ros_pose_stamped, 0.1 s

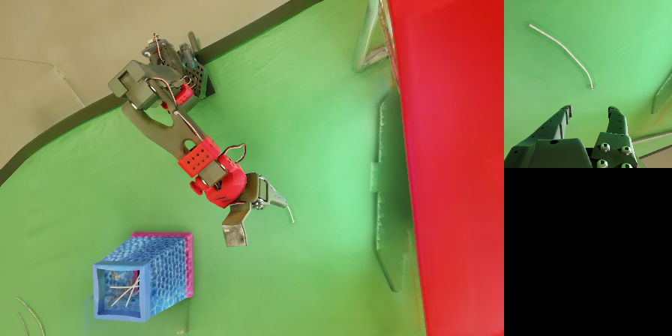R 263 77 74, 45 13 -89, 25 93 26, 35. Camera 252 202 687, -9 -21 -97, 39 89 -23
pose: {position: {x: 0.2630, y: 0.0771, z: 0.0740}, orientation: {x: 0.154, y: 0.959, z: 0.100, w: 0.217}}
gripper: {position: 0.0351}

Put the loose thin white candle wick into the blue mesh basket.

pose: {position: {x: 0.2799, y: 0.0896, z: 0.0575}, orientation: {x: 0.018, y: 0.983, z: 0.057, w: 0.176}}
gripper: {position: 0.0338}
